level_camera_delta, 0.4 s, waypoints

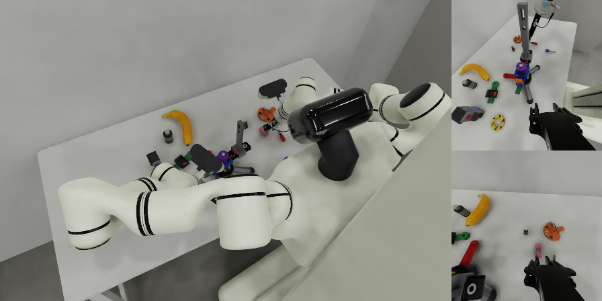R 167 967 743, -18 93 31, 88 1 48, 21. L -36 917 445, 27 91 33, 76 0 -65, 44. Camera 1035, 0 83 56, 100 0 0

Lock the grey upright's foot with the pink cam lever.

R495543514501498498499 L500500500500500500500
